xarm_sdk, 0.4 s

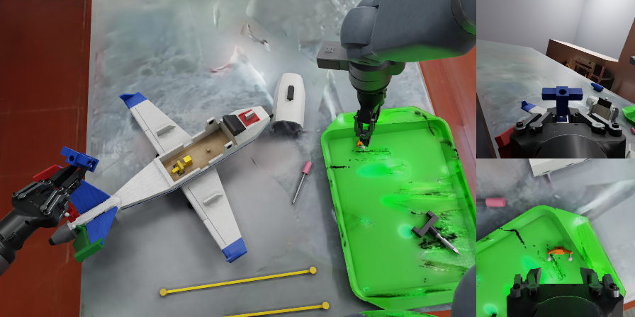R 406 -386 66, -20 -19 -96, 69 -72 0, 60. L 499 185 183, 57 -79 -23, -76 -61 23, 18. Camera 113 41 900, 38 -16 -91, -38 -92 0
right.set_servo_cartesian([406.4, -385.5, 66.3, 179.9, 16.0, 43.7])
right.set_gripper_position(491)
left.set_servo_cartesian([499.1, 185.1, 183.1, 135.4, -70.8, -8.1])
left.set_gripper_position(146)

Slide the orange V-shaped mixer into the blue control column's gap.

right.set_servo_cartesian([406.6, -383.6, 28.4, 179.8, 15.9, 43.3])
right.set_gripper_position(497)
left.set_servo_cartesian([499.2, 185.0, 183.3, 135.3, -70.7, -8.1])
left.set_gripper_position(0)
